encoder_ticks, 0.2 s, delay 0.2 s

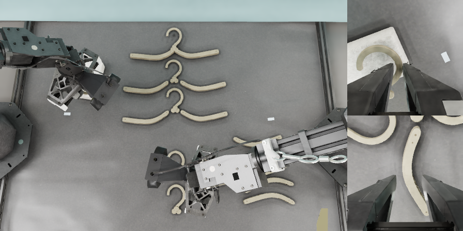R joints 17 23 15 -1 54 26, -98 -72 43, 0 0 -100, 98 -19 0, 26. L joints 29 -4 43 0 53 58, 130 235 58, -1 4 -100, -87 49 3, 8. Camera -154 -12 818, 28 1 -96, 2 -100 0
2244,2313,2214,2036,2664,2341,26,2382,2002,2538,2052,2649,2711,8

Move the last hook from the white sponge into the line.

2196,2158,2437,2031,2601,2122,26,2275,2094,2386,2044,2693,2256,0
